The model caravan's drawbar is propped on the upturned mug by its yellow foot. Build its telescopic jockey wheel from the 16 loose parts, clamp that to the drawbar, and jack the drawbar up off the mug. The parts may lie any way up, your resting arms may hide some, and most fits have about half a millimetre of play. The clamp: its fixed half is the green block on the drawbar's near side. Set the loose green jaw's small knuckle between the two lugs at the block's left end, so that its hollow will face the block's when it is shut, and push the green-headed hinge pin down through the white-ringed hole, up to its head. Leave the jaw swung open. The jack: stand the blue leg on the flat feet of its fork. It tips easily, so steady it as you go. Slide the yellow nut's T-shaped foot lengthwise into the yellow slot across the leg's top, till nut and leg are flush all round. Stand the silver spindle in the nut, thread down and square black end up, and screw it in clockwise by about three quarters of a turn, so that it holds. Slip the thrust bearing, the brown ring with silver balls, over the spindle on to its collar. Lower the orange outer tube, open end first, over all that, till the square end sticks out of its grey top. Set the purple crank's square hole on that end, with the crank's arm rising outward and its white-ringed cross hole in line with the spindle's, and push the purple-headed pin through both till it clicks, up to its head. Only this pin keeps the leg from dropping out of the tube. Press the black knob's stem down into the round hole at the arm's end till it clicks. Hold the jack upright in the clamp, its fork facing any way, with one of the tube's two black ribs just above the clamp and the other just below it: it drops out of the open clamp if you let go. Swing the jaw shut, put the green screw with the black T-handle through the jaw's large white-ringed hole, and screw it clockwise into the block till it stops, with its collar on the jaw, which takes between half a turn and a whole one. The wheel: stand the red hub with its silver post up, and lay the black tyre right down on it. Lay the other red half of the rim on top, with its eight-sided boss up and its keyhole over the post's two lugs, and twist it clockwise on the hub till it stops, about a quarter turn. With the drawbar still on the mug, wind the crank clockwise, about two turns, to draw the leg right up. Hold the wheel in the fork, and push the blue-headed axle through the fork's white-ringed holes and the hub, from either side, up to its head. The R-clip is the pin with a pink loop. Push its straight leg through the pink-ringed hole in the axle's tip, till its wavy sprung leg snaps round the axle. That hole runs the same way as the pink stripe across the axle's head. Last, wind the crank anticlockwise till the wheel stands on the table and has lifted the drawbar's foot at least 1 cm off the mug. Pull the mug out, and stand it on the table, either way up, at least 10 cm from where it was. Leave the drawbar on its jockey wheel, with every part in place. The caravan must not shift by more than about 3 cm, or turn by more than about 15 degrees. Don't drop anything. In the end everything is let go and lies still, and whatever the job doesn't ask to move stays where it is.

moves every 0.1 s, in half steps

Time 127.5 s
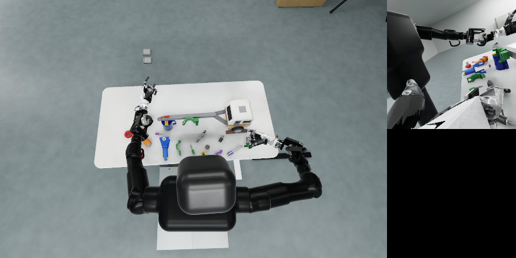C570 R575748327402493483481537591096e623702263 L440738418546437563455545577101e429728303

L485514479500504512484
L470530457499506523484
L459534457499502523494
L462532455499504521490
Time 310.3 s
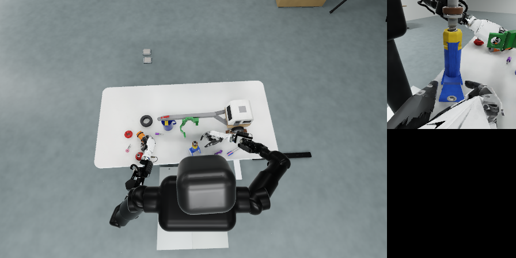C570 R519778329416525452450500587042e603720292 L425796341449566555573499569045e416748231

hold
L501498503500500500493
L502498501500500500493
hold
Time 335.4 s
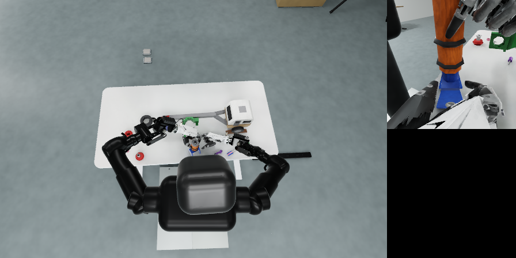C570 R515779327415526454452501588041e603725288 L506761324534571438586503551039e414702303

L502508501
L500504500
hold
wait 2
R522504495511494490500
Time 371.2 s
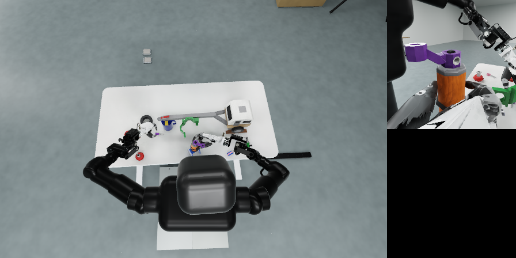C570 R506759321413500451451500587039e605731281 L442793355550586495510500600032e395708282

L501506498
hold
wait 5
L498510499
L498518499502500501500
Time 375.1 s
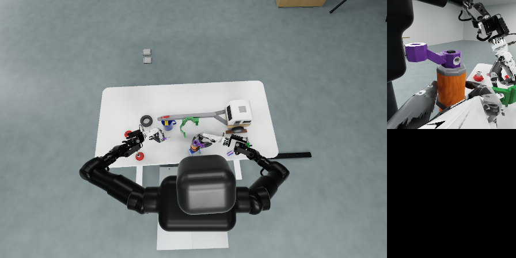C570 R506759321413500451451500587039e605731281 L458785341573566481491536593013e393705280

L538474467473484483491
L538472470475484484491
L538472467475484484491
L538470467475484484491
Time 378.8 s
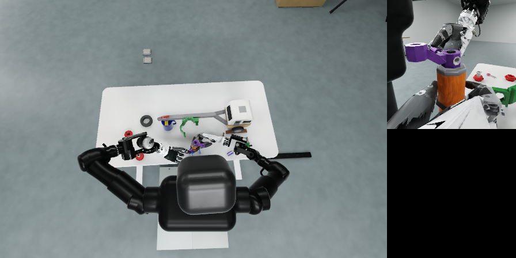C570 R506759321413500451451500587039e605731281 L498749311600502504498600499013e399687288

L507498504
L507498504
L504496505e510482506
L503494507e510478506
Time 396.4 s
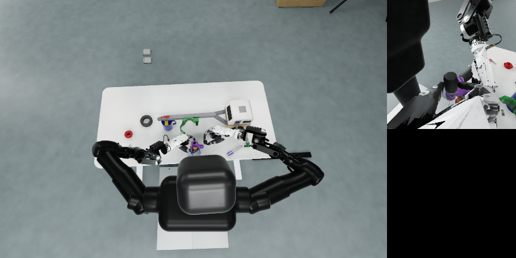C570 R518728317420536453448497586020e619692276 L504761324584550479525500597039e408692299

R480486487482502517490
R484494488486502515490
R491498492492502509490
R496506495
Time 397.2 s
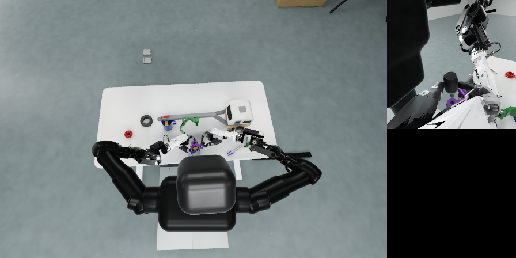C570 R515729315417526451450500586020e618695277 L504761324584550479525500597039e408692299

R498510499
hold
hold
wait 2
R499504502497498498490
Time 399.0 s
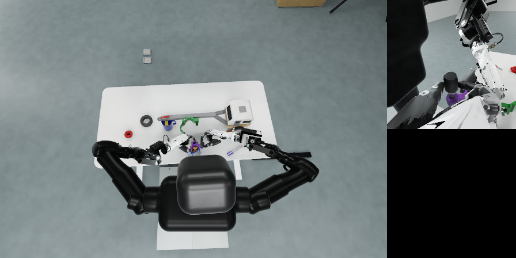C570 R515734315418526450449506586020e617697279 L504761324584550479525500597039e408692299

R496504500
R498504499
R499504497
R501504498
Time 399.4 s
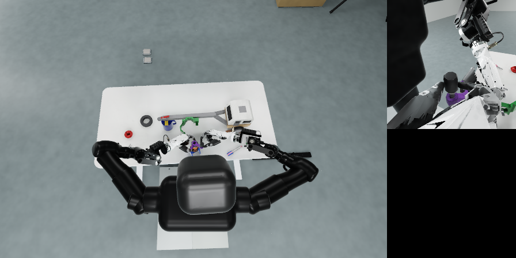C570 R515734315418526449449506586020e617697280 L504761324584550479525500597039e408692299

R503504499
hold
hold
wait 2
R500504500
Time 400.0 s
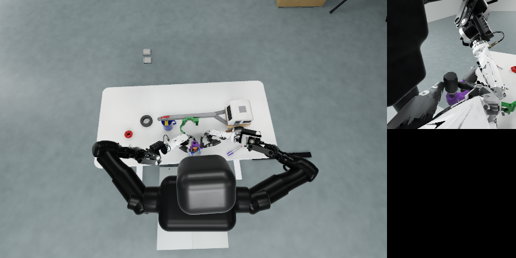C570 R515735315418526449449506586020e617697280 L504761324584550479525500597039e408692299

R500506500
R500508500
R498508499
R497508501
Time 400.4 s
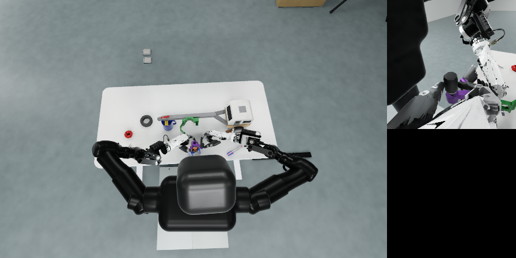C570 R515736315418526449449506586020e617698280 L504761324584550479525500597039e408692299

R499506502
R500506500
R500508500
R500508500
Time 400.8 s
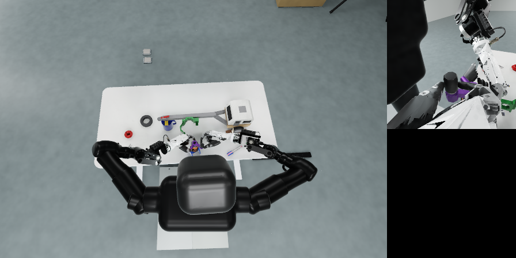C570 R515738315418526449449506586020e617698280 L504761324584550479525500597039e408692299

R500506500
hold
hold
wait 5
R500504500
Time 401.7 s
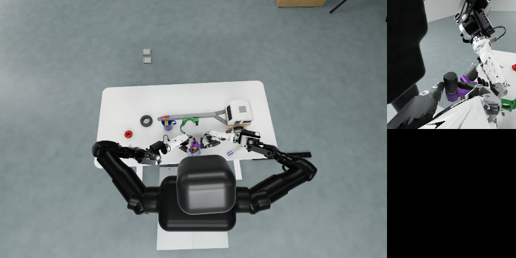C570 R515738315418525449449506586020e617699280 L504761324584550479525500597039e408692299

R500506500
R500506500
R502506501
R502506501
R502506501
R502506501
R502506501
R502506501
R502506501
R502506501
R502506501
R502506501
R502506501
R502506501
R502502501
R500498500500500500490
R494498494
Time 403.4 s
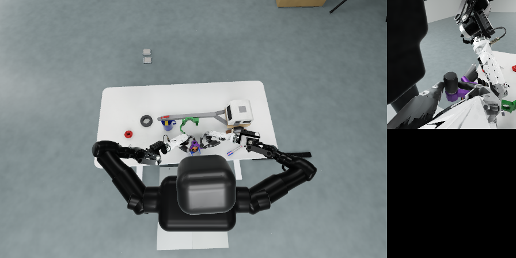C570 R515738315418525449449506586020e617699280 L504761324584550479525500597039e408693299

R491500487 Le487516491
R483500482 L500502500e486520489
R478500479
R469500478
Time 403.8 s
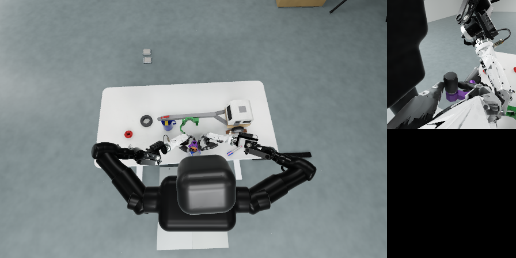C570 R511738312417525450449506586020e616700281 L504762324584550479524500597039e407695298

R467500481
R477500488
R481500493 L498502499e489516491
R479500496 Le488520490
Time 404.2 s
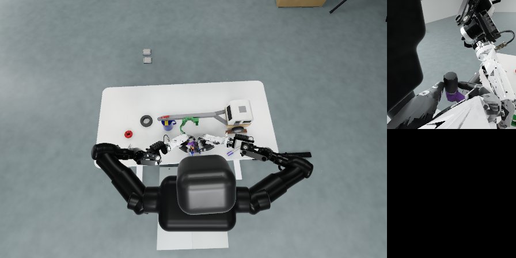C570 R506738310417525449449506586020e615702283 L505762324584550478525500597039e406696297

R479500496
R483498496
R489498498
R489498498
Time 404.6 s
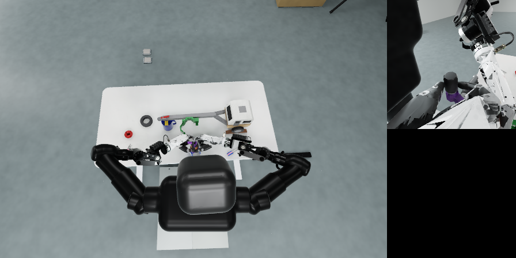C570 R504739310417525450449506586020e614703285 L504762324584550478525500597039e405697296

R487498499 Le493514493
R486500500 Le491516492
R488500500
R494498498
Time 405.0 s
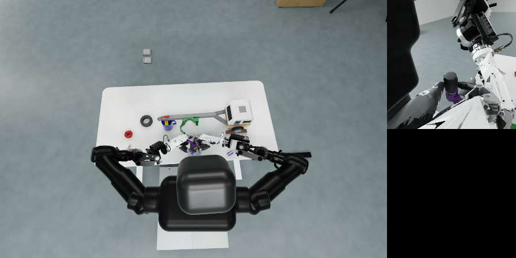C570 R502739310417525450449506586020e612704287 L504762324584550478525500597039e404699295

hold
hold
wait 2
R498498499500498500521 L500502500500500500522
R498500499500498500521 L500502500500500500522
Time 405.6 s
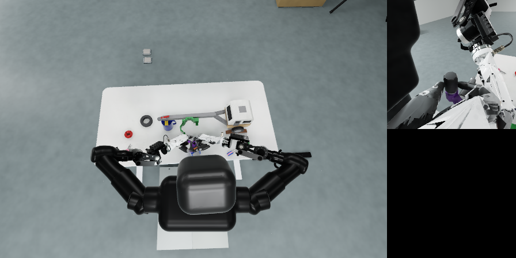C570 R501739310418525449449506586024e612704287 L504762324584550478525500597044e404699295

R498500499499500502517 L500500500500500500519
R500498500499500502505 L502500501500500500505
hold
hold
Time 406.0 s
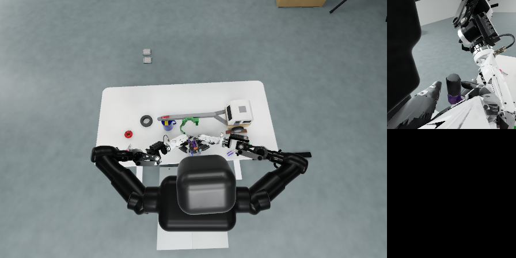C570 R501739309418524448448506585031e612704287 L504762324584550478525500597051e403699295

hold
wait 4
R516496512 L481488504
R534490522 L462476507
R546498529499506494500 L451470514
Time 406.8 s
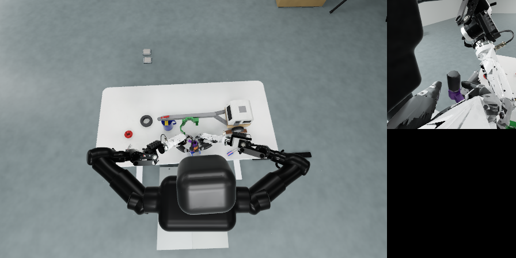C570 R505738312418524448448507585031e614702285 L500760324584550477525501597051e401696291

R548510526494510491500 L451470514
R552528523485516486500 L451470514
R554544523480522480500 L449470513
R553552524478524479500 L459478509493492493500
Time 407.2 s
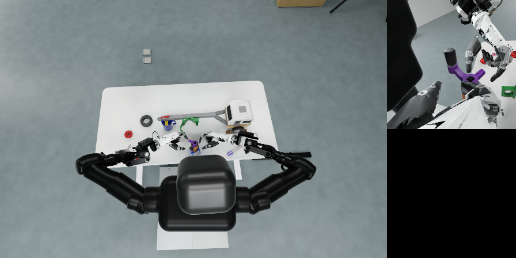C570 R514742316415527454458519589031e616699281 L492755326584550477526501597051e396691284

R548550526477522480500 L469486508484486485500
R530530517487514487500 L483496504488492490500
R530528519489514488500 L485500502486490489500
R539538525482518484500 L483498501479486482500
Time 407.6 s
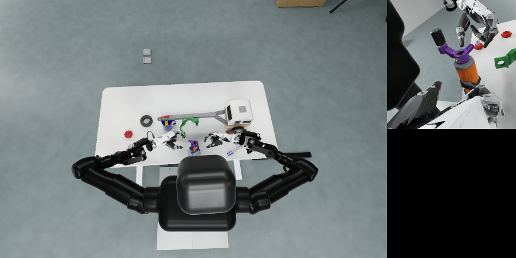C570 R522750321413531462475537589031e617698280 L487753327590537479518511598052e393691280

R532530520487514487500 L486500500484490488500
R530526519489514488500 L490500501487490487500
R542538524484520485500 L491496499480486483500
R532530520489514488500 L489502498484490488500
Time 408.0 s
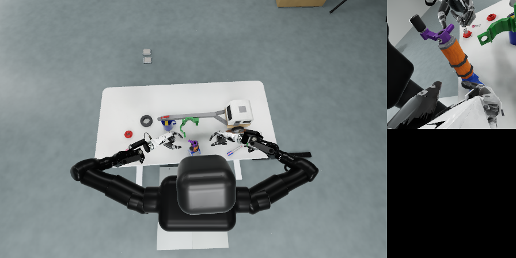C570 R528757325412536469489548587031e617697280 L485753327595525483512522597052e392692278

R532528520489514488496 L494500498484488488500
R543536525482520484500 L494498498479484484500
R533528519487514487500 L495498497486490489500
R533526519489514488500 L497498498484488488496
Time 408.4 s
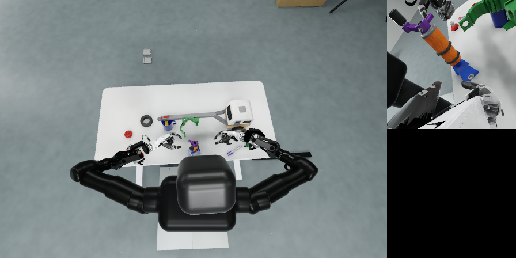C570 R535763329412541475503557582031e617697280 L484753327598514489506533594052e391693276

R544536521484520485500 L497496498479484484500
R534528517489514488500 L498498496486488489500
R535524515489514488500 L497498498484488488500
R548532518485520483500e491484513 L497496498479484484500
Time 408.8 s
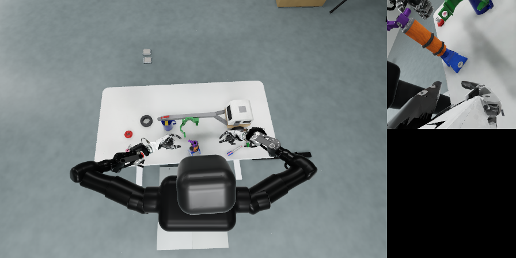C570 R542768332413546480516563576031e616697281 L484752327600505497501543590052e391693276

R538526515489514488500e491480513 L498498496486488489500
R534512522493514488500 L497498498484488488500
R548524521487520482500 L495496497479484484500
R539522513490514486500 L498498496486490489500
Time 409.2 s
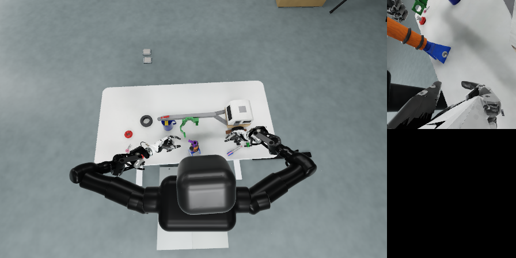C570 R552774336417555487535568565031e615694284 L483752326600495508497556583052e390694274

R537518512491514487500 L497498498484488488500
R554524513487522482500e485476519 L497498498477484483500
R541518510490516486500e484470521 L496498495483490489500
R533498526496514488500 L497498498484490488500
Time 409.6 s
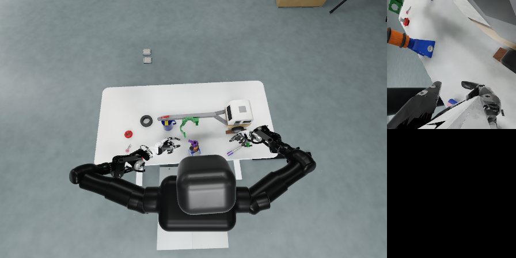C570 R561779337422562493549569554031e613691287 L482752326598487518495566575052e390695273

R551510521490520482500 L496498500477484483500
R541512510492514486500 L498500496486490489500
R533500519497512486500 L499500497484492488495
R554510513491520480500e465460532 L497500501476486482495
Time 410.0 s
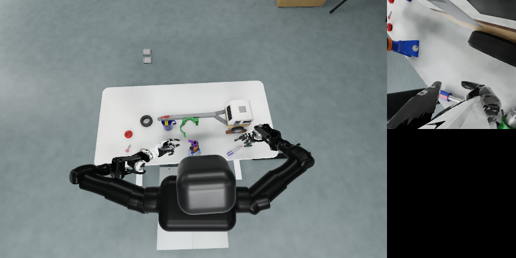C570 R571783338429570497564566540031e609687290 L482752326594480529497577564049e390695273

R534500517497514486500 L498500499486490489500
R528490527500512486500 L498500499484492488500
R549504512493518481500 L497502501479490482500
R536500514495512485500 L498502499484492488500
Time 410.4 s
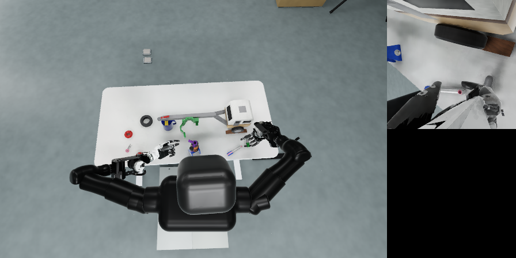C570 R580784341438578502575559528031e604682295 L481752326589475538501585553048e390696273

R525498513498510489500 L500502500488494490500
R531502508496512488500 L502500501487494487500
R531500508497510486500 L502502501488494490500
R523500508498508489500 L500502500489496491500
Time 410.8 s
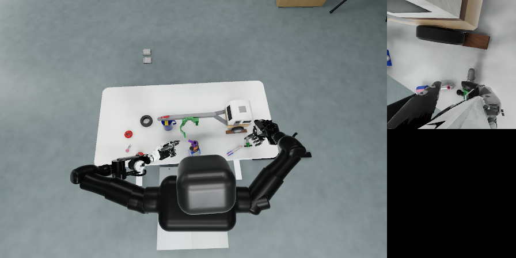C570 R586785341444583504582554521031e599679298 L481753327586472544505588546048e390697273

R513498506499506494500 L500500500493498493500
R507504504500502496500 L502502501493498493495
R506510502499502497500e472496518 L503502499491498492495
R507514500498502496500e468496520 L503502499491498492500
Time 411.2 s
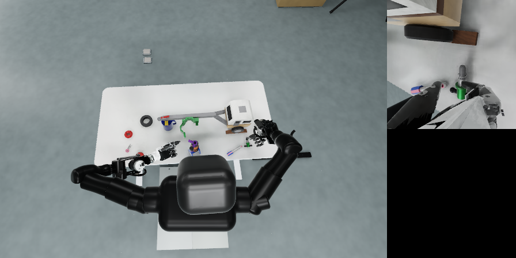C570 R589786341447585506584552516031e596679300 L481753327583470547509591541042e390698273

R499506509 L502500501493498493500
R501508506499500497500 L503500499493498493500
R506512499 L503502499493496493500
R505510496499502497500e470498517 L503502499494498494500
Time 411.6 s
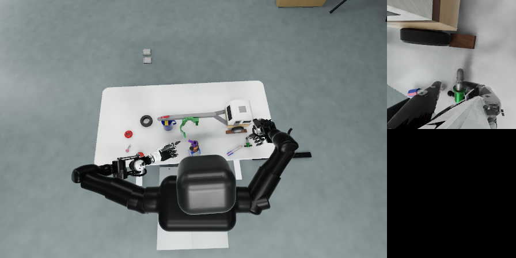C570 R590788342449586506585550515031e593679302 L482753327580469550514592536042e390699274

R504506498e471494515
R488498507
R494500501
R498500499
